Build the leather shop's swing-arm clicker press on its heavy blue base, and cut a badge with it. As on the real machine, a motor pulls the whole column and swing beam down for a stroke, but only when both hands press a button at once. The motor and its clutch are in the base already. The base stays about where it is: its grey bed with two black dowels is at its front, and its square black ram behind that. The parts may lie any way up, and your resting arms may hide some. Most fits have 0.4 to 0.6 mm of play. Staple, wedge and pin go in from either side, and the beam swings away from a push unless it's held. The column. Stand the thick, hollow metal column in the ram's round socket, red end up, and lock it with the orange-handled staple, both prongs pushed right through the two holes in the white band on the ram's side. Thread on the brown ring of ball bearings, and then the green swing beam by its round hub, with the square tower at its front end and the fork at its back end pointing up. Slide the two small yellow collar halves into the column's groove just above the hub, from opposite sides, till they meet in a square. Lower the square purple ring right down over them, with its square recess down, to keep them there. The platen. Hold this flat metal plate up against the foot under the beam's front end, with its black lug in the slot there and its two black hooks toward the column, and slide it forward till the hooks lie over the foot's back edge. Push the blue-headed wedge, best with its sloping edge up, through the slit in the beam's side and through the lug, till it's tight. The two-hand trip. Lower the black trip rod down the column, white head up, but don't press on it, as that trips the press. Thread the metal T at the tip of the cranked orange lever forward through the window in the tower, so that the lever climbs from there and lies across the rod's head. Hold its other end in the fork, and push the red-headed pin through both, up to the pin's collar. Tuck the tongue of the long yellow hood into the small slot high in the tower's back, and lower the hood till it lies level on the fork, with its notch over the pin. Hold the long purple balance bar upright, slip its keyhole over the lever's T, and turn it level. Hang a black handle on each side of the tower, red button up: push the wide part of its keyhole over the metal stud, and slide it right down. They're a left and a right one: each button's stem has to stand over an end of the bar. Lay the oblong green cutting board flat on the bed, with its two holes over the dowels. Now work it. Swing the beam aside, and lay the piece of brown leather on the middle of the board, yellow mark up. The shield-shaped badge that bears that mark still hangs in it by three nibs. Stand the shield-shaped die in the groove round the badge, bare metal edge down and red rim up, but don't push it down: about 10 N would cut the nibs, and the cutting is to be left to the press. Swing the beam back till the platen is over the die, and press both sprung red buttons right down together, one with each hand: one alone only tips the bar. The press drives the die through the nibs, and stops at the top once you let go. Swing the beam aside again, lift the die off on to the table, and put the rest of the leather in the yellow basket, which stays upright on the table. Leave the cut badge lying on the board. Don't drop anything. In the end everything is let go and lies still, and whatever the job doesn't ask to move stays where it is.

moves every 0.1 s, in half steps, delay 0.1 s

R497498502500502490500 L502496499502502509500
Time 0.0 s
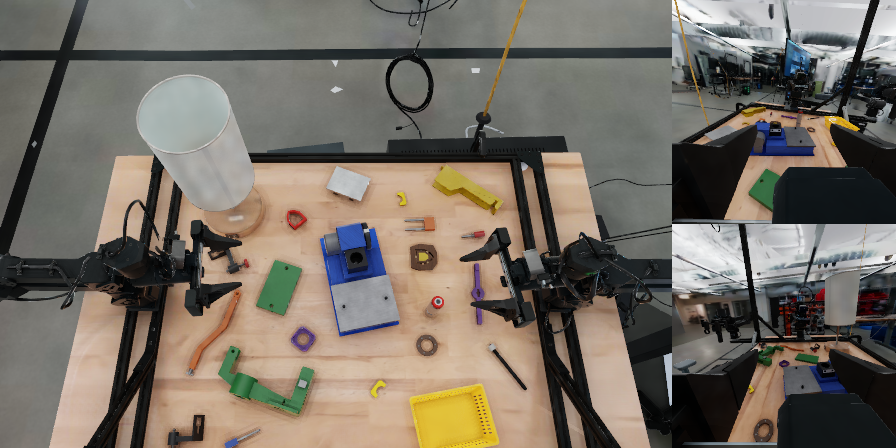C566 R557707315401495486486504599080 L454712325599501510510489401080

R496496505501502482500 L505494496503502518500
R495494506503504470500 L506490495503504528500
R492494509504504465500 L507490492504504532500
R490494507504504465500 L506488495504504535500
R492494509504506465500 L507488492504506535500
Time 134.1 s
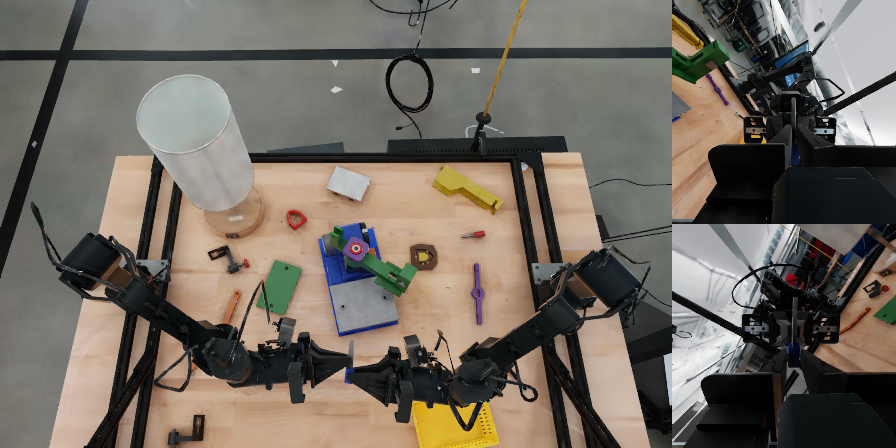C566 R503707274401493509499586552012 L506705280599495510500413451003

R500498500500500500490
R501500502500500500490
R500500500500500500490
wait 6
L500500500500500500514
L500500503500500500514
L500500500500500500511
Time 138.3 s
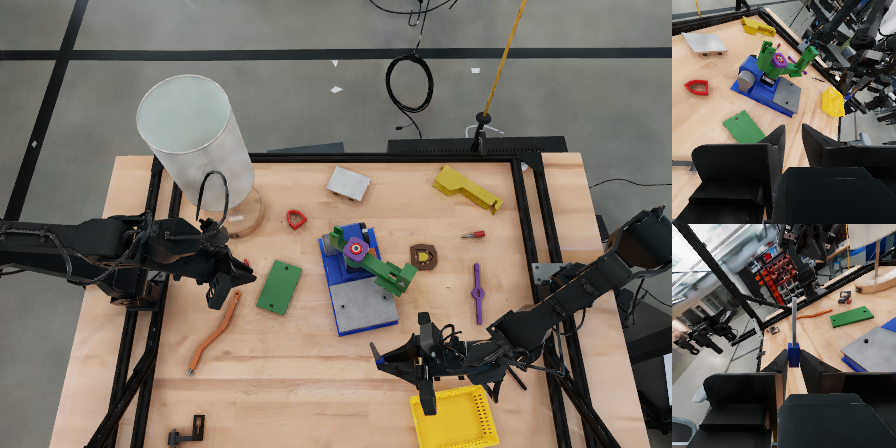C566 R518720280405532495510542590011 L459712319578563499539450423016

R532530516529484476490 L492502503
R534528515526484475490 L500498500
R534528515528484474490
R532528516527484472490
R532528516525484474490
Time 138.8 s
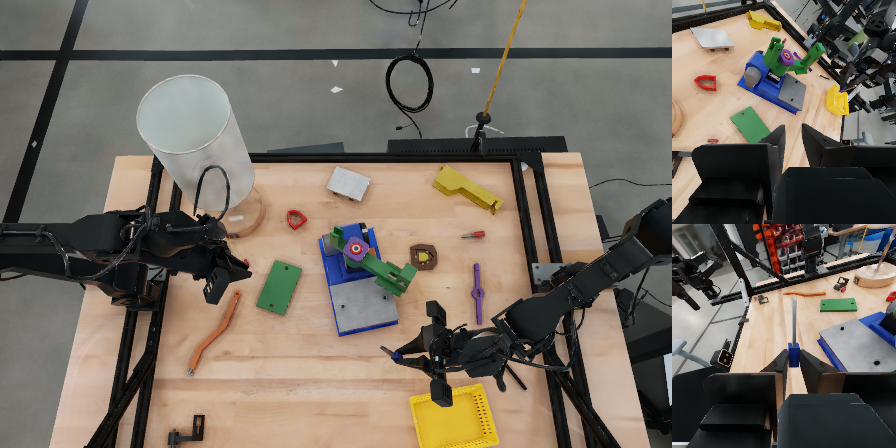C566 R527727284416554493503517599011 L457712320576565499542451423016

R534526515522482473490
R535528516522482473490
R535528516523482470490
R536528515522482469490
R538528517519482468490
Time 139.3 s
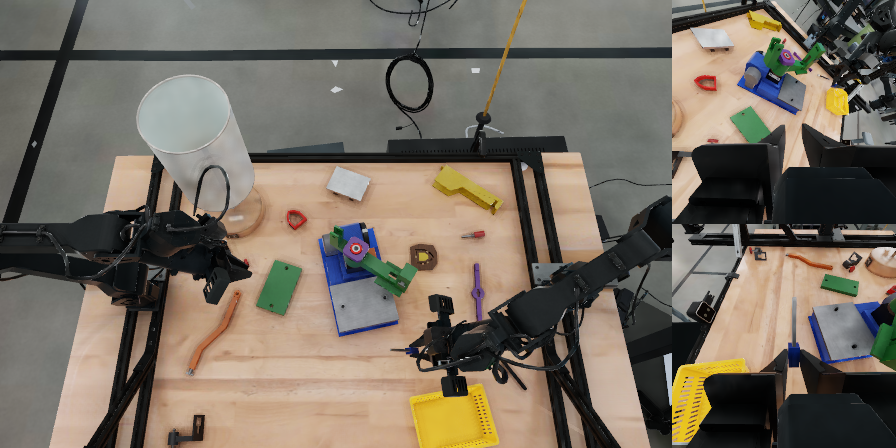C566 R535734288433574495489497599011 L457712320576565499542451423016

R538530517519482468490
R538530517516482468490
R538530517516482468490
R539530518513482468490
R540530517511482464490
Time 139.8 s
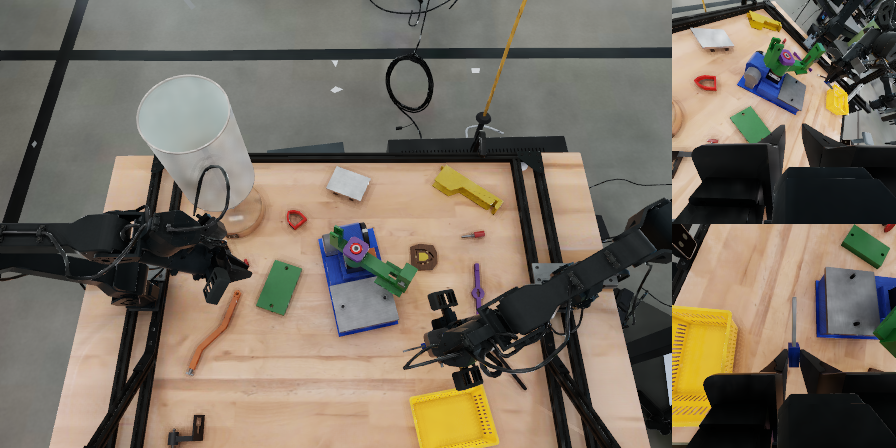C566 R545742292456590498471488595011 L457712320576565499542451423016

R542530519510482463490
R543530518508482464490
R542530516505484464490
R543532518504484462490
R535536514502488469490
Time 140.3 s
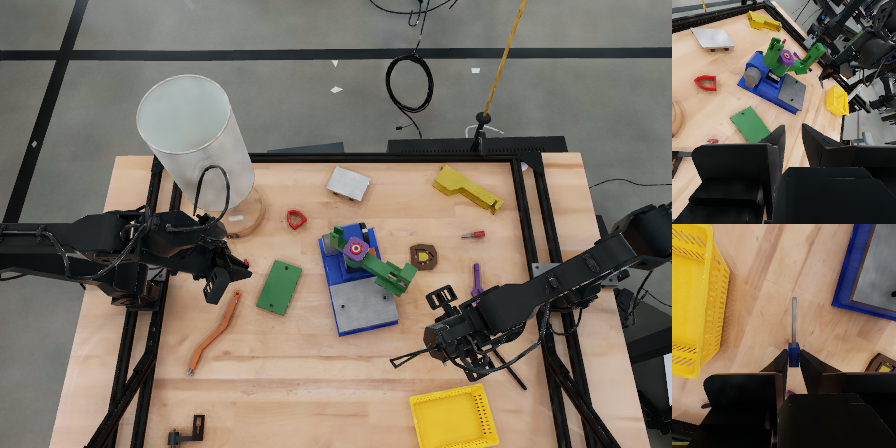C566 R555750297487599501455493589011 L457712320576565499542451423016

R524536509500492480490
R518532507499496486490
R512524506499496488490
R505520504
R501518502
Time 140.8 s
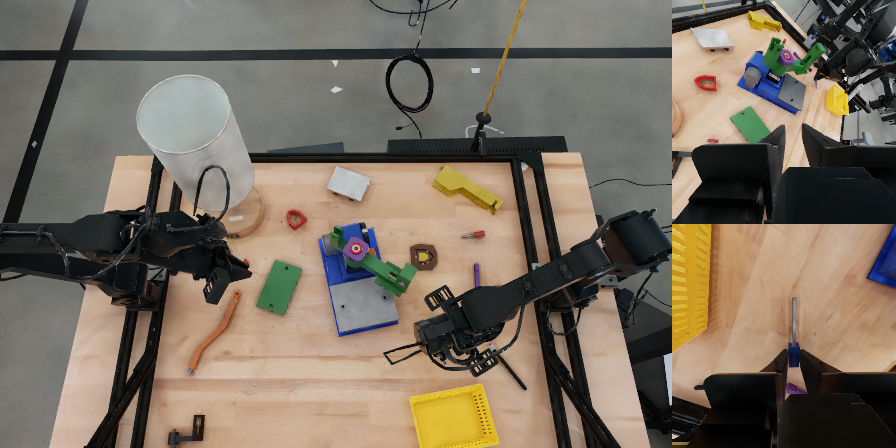C566 R560757299502600500449501586011 L457712320576565499542451423016

R503516500
R503514500
R501512502
R500510500
R500510500
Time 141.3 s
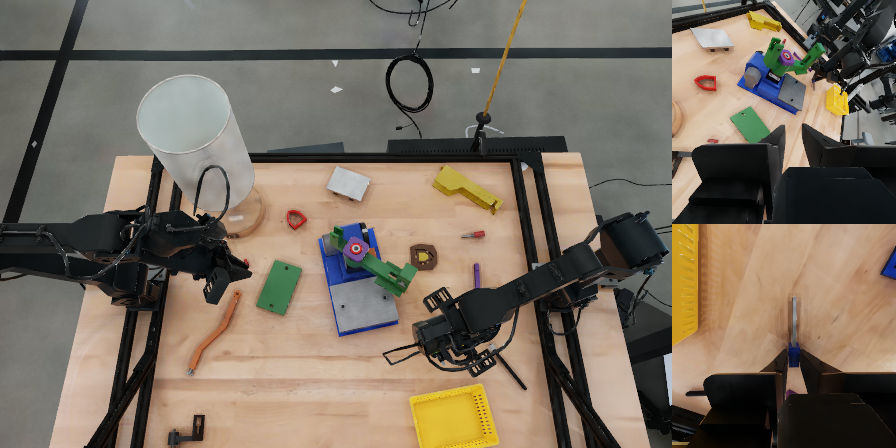C566 R561760299503600500449501586011 L457712320576565499542451423016

R500510500
R501506502
hold
hold
hold
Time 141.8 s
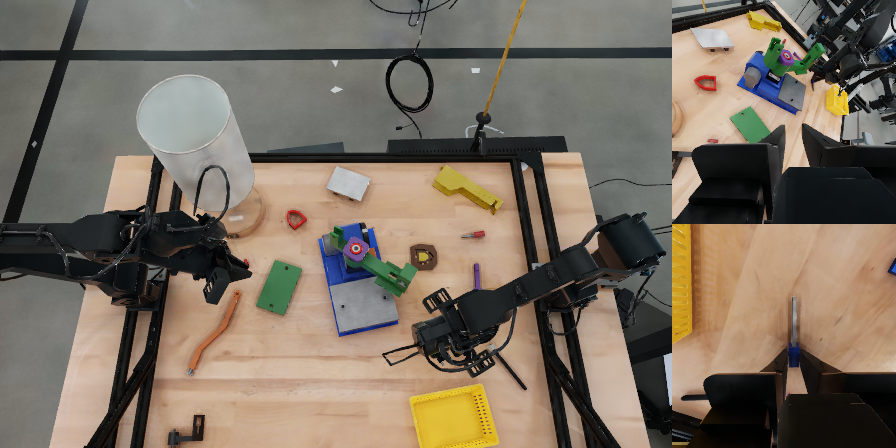C566 R561762299503600500449501586011 L457712320576565499542451423016

hold
R500500500501500502540
R500500500501500502540
R500500500500500500540
R500500500500500500540
R499500498500500500528
R500500500500500500514
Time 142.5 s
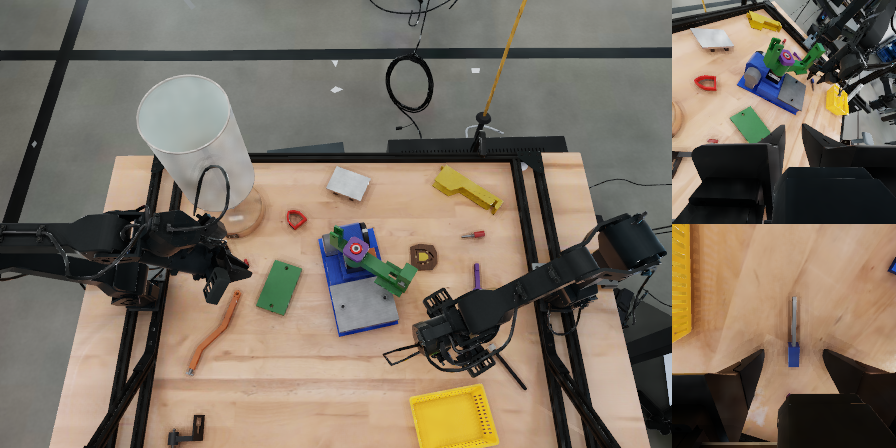C566 R561762299502600500449501586071 L457712320576565499542451423016

hold
hold
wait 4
R501470502
R500442503
R500420527495514504500
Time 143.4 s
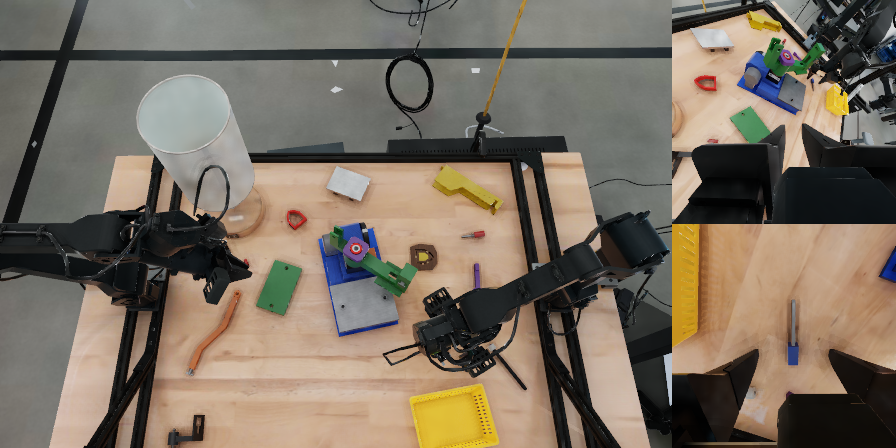C566 R560759299502600500449501586079 L457712320576565499542451423016

R500414550492526509500
R501416564491534512500
R502422566493534510500
R497434567494536512500
R490442567494536512500
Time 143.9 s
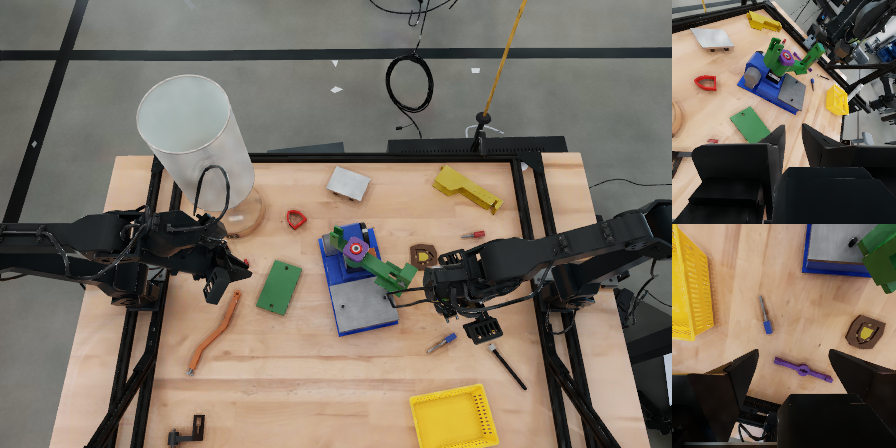C566 R560738313494600495471503596079 L457712320576565499542451423016

R482460566497534512500
R475474566497532512500
R479486546499520508500
R475492546499518508500
R468498554500522510500
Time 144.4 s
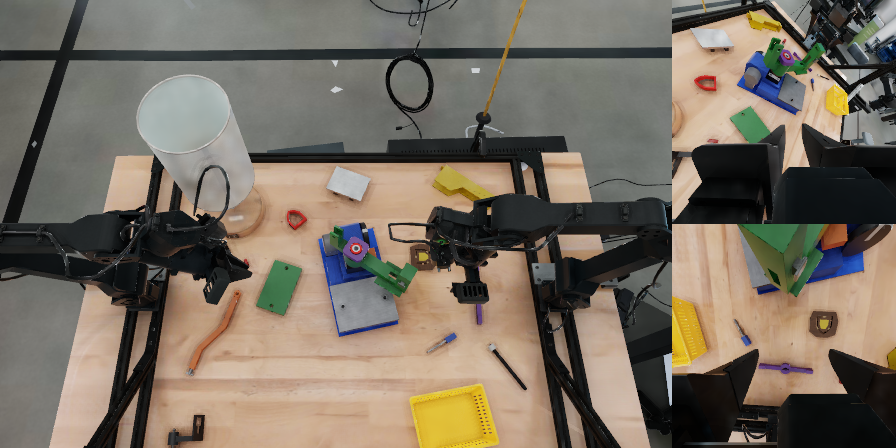C566 R556731328484599495496504600079 L457712320576565499542451423016

R464498562500524510500
R461502559502520509500
R460506560502518509500
R457510559503516510500
R457514559503514510500
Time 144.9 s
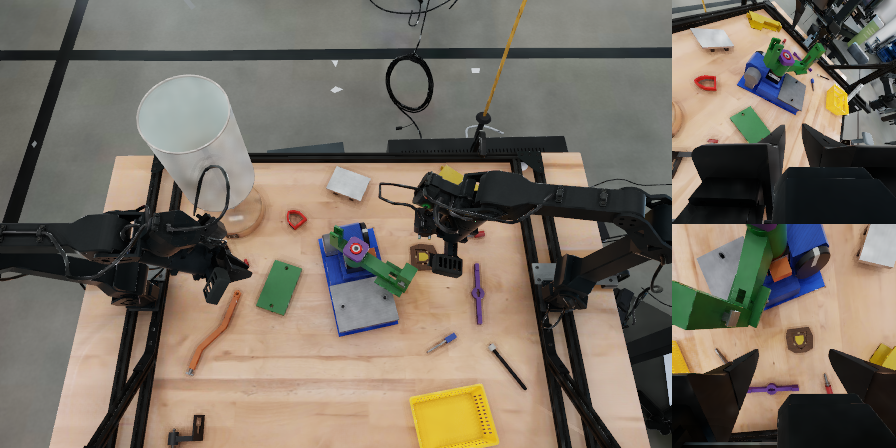C566 R546731342475597500513504599079 L457712320576565499542451423016

R454516559504512509500
R456516558503512508500
R455518556503512508500
R455520556503510508500
R455520556503510508500
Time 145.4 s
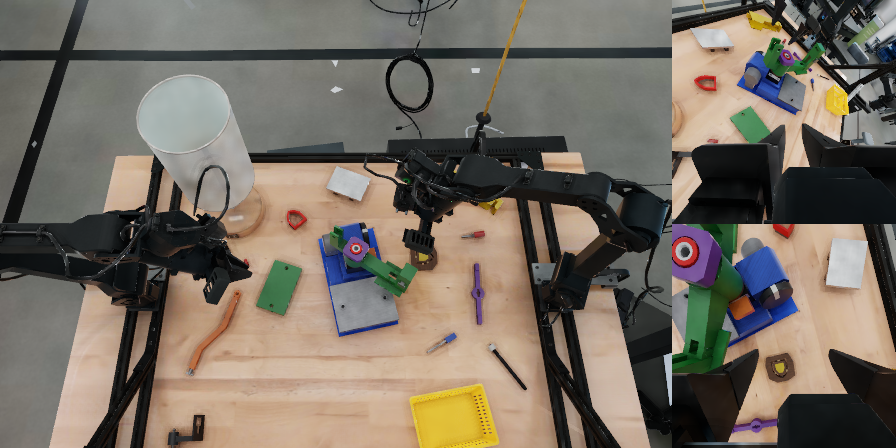C566 R535736357468595505523503597079 L457712320576565499542451423016

R455520556504508509500
R455520556504508509500
R453520555503506508500
R453520555503506508500
R455520556505506506500
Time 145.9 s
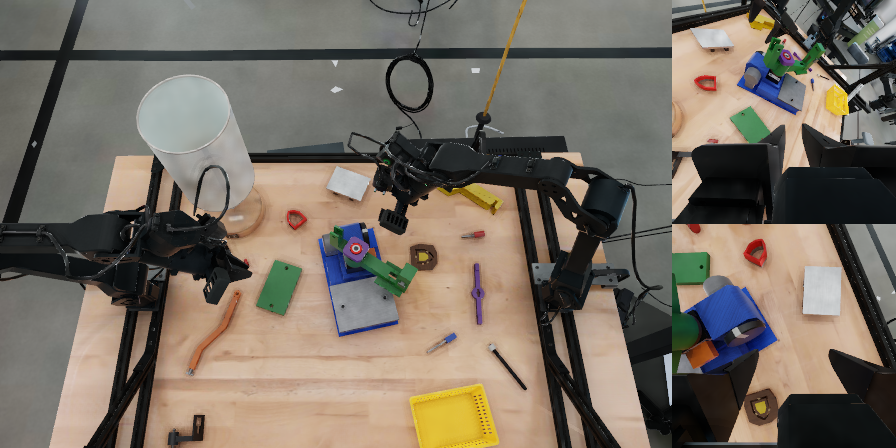C566 R524741371463592510530502595079 L457712320576565499542451423016

R455520556505506506500
R458518551505506506500
R465516544505504506500
R471514534502502506500
R474510529502502503500
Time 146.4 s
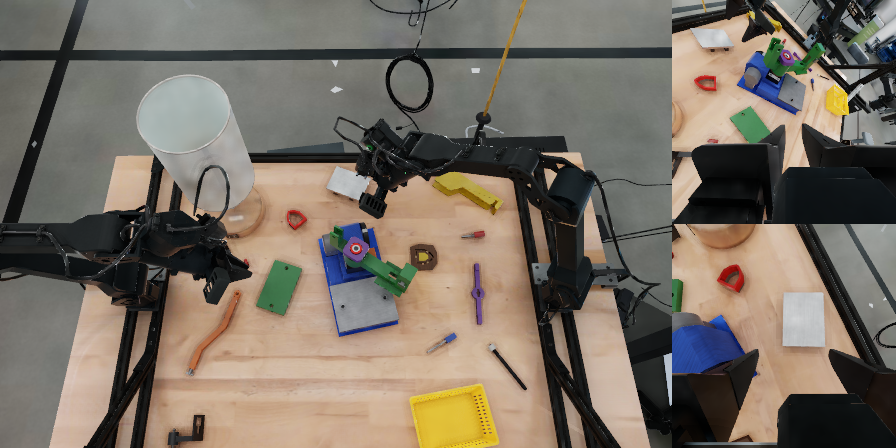C566 R514746383458590515534500594079 L457712320576565499542451423016

R483506520
R486506515501502502500
R489506516
R490506513501502502500
R490504510
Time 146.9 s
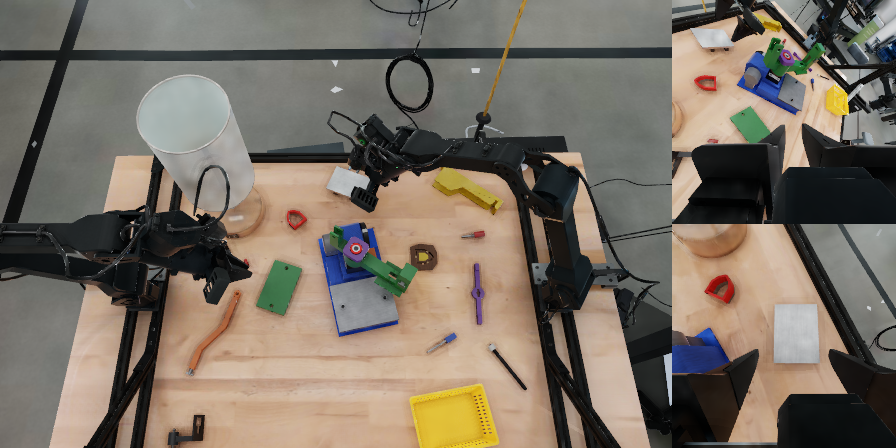C566 R510748388457589516536500593079 L457712320576565499542451423016

R493502508501500502500
R493502508
R493504508
R494504509501502502500
R495502506
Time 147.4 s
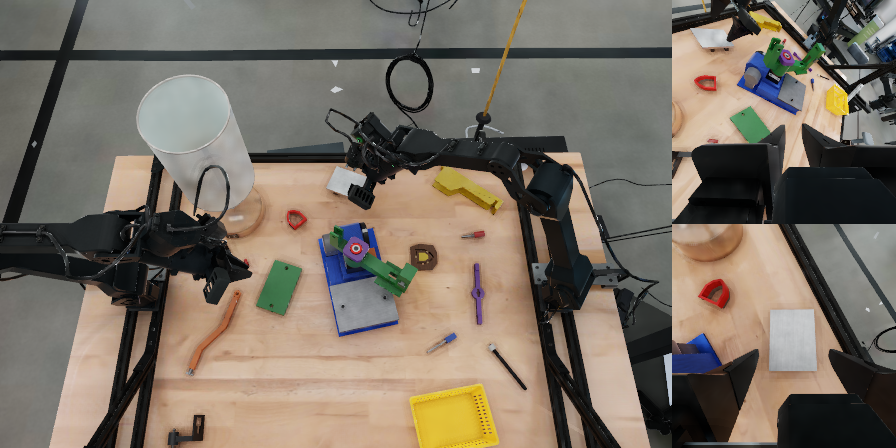C566 R508749390456588517536500593079 L457712320576565499542451423016

hold
hold
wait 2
R491514504
R485526506
R488522507
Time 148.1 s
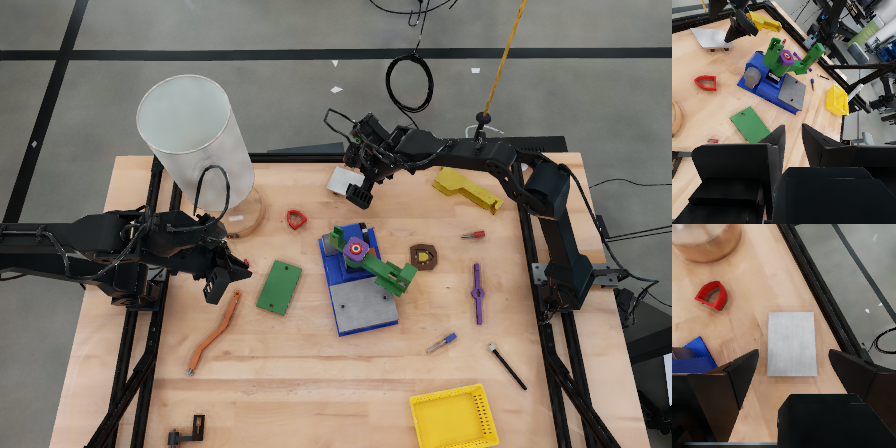C566 R507751391456588518536499593079 L457712320576565499542451423016

R490516503
R491514504
R491514504
R492512503
R494508502
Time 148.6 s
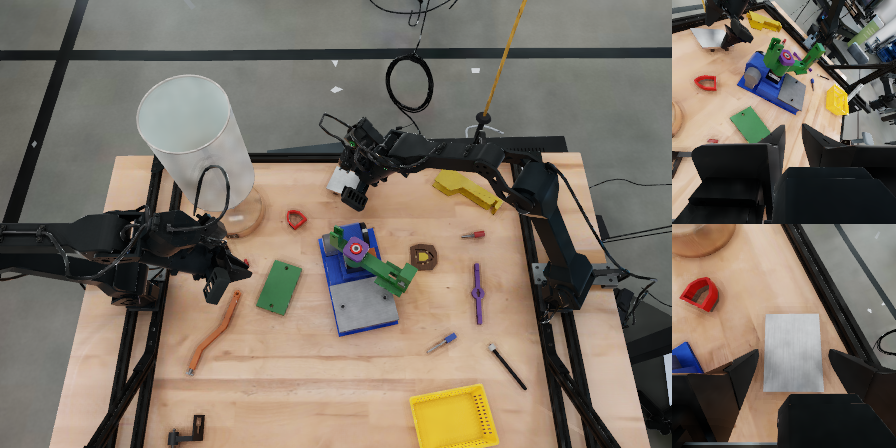C566 R504756392456588518536500593079 L457712320576565499542451423016

R496506501
R496508501
R495508504
R495508504
R495506504
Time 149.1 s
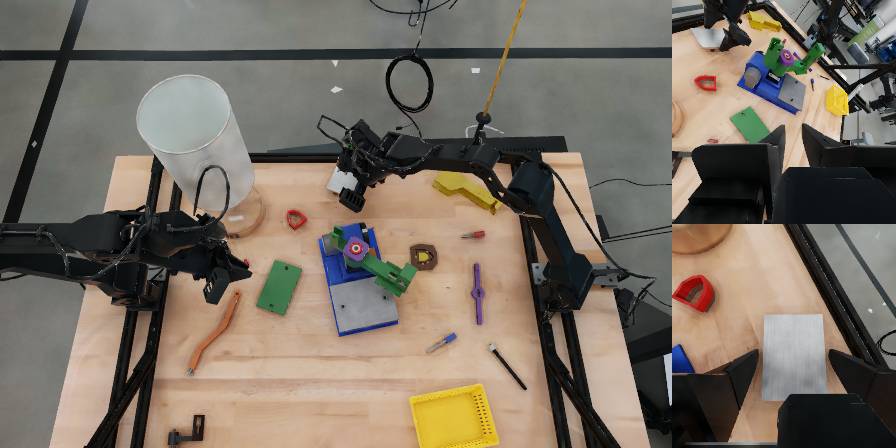C566 R503758392456588518536500593079 L457712320576565499542451423016

R498502501
hold
hold
hold
R500500500500500500460
R500500500500500500460
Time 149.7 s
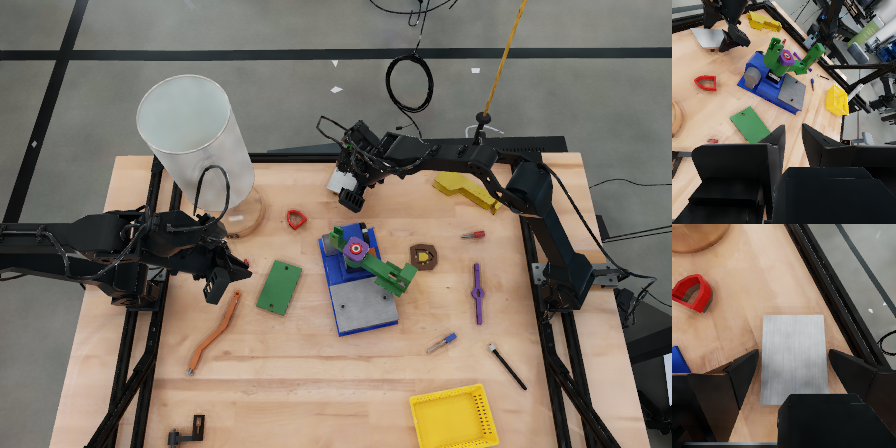C566 R503759392456588518536500593073 L457712320576565499542451423016

R500498500500500500460
R500500500500500500460
R498498501500500500460
hold
hold
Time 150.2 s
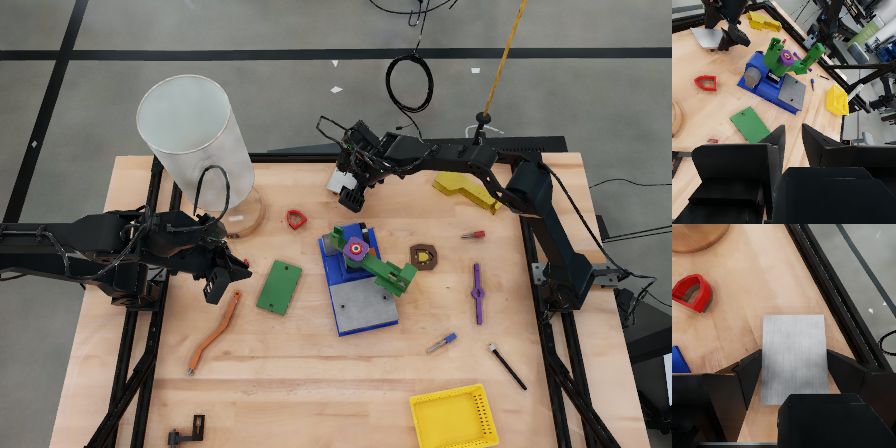C566 R503759392456588517536500593068 L457712320576565499542451423016

hold
hold
R500478500 L509498506501492494540
R502460499 L517496512500484487540
R496444491506488508490 L523496518500474480540
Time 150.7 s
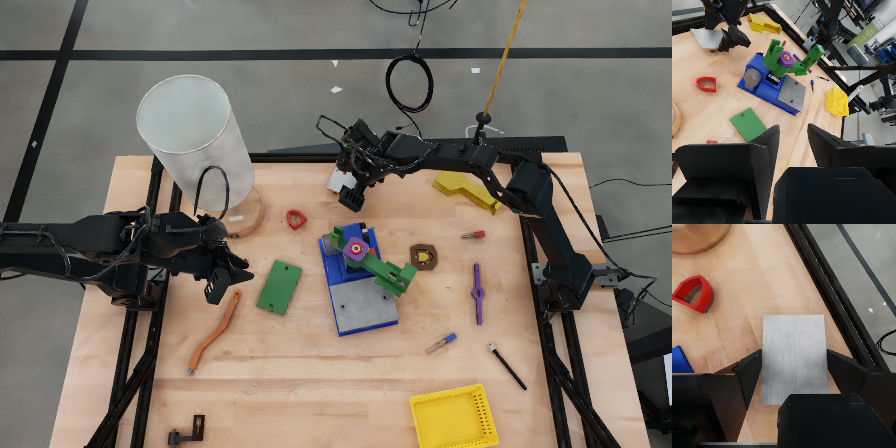C566 R503757392456588517536500593068 L459712321577563502542451424039

R491444482512476513490 L526494521498470477530
R492456476518470517490 L526494521496470475518
R491464474520470517490 L526494521495470474507
R491470474520470517490 L524494519494470475500
R490470473520468517490 L524496519492470476500
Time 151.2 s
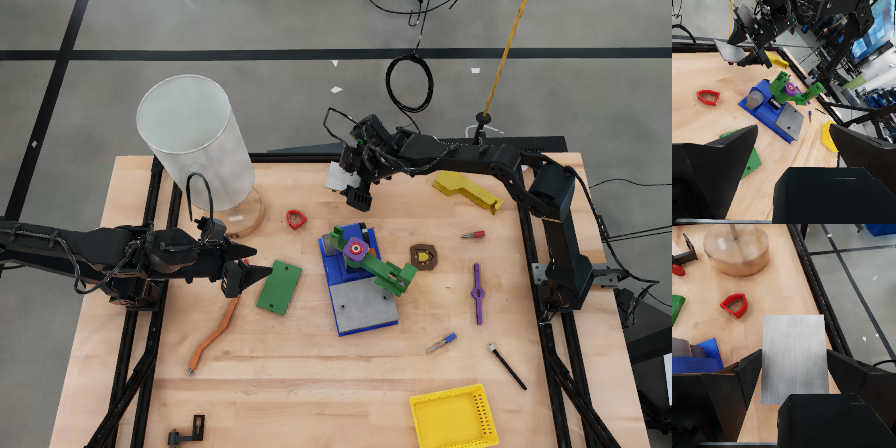C566 R501745388442580517517491598068 L465711326586546521548440437079

R491468474522470519490 L523494518491472474500
R491470474523470518490 L522496519490472473500
R491468474525472516490 L520496517488472474500
R491468474525472516490 L520496517488474474500
R491470474525472516490 L520494517488474474500
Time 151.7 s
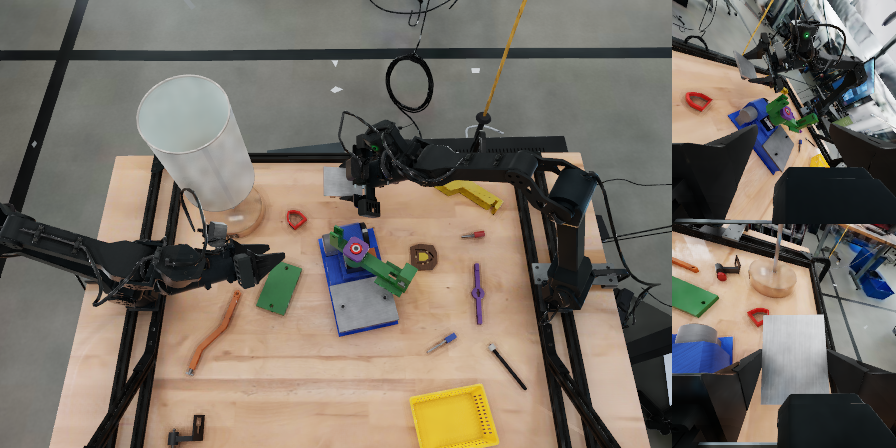C566 R499738381427567515494473596068 L471709330587529540546424455079

R490470477526474518490 L520496517486474475500
R492470476528474517490 L519498516485474474500
R491470474528474517490 L518498514485474474500
R491470474528476517490 L516496515487474472500
R491470474529476518490 L519494516487474472500
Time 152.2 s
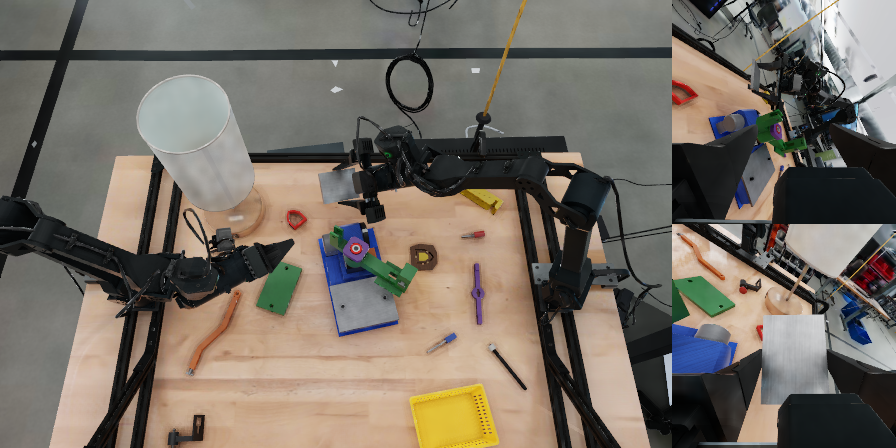C566 R497730376415552510479450584068 L476708334581515557535410473079

R494470475529478518490 L518496514485474474500
R494470475530478517490 L518496514485474474500
R491470474530478517490 L516498515485474474500
R492472476530480517490 L516496515485474474500
R492470476532480519490 L515496514486476475500
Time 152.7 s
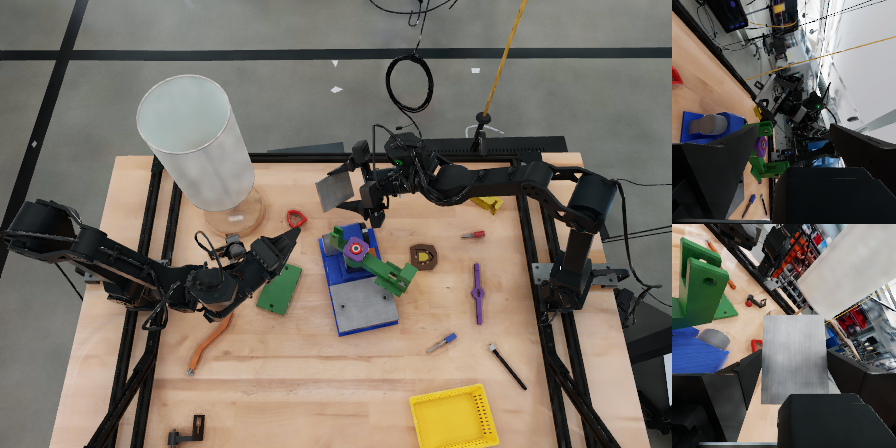C566 R494723370407536504474427564068 L481708338568505573517402490079

R493470478532480519490 L514496512486476475500
R494472475532480519490 L512498509490482480500
R494470475532482519490 L509498508492484483500
R494472475532484519490 L505498504496492491500
R493472478532484519490
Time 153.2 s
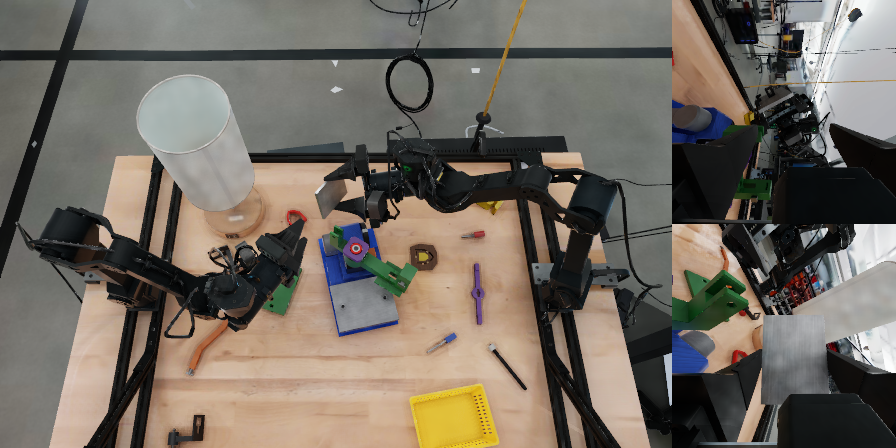C566 R493716364402520495480410537068 L484707340556501583500400500079

R493474478532484519490
R494476479530486517490
R496484485521492512490
R496486488517494510490
R497488490514494509490
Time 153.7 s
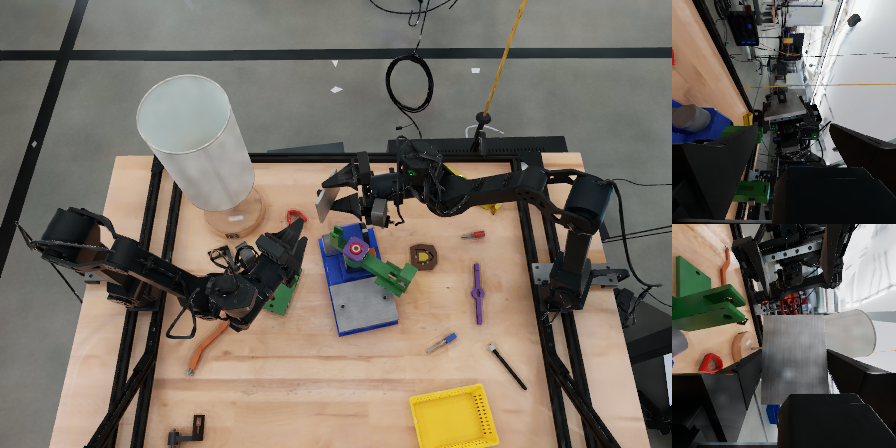C566 R491710360401509488490401513068 L484707341555501584500400501079

R497488490513494508490
R498490491510494507490
R498494494506496505490
R498494494509496506490
R498492494509496506490
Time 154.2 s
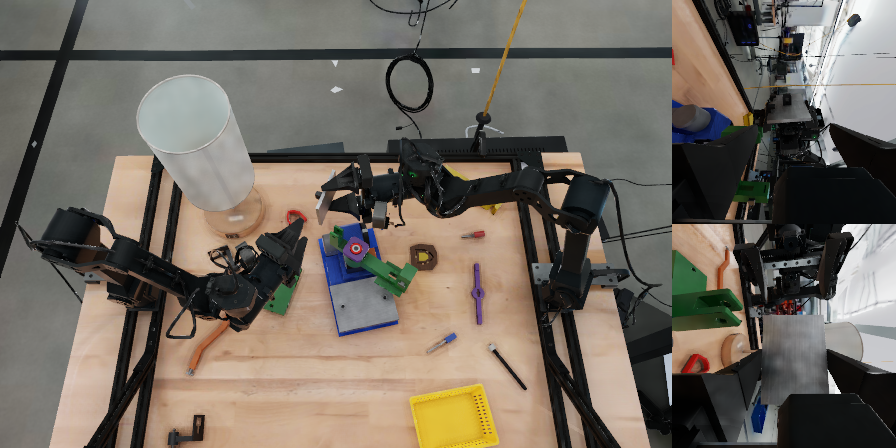C566 R490708357401504484496400504068 L484707341555501584500400501079

R498492494509496506490
R498492494509496506490
R498496497
hold
hold
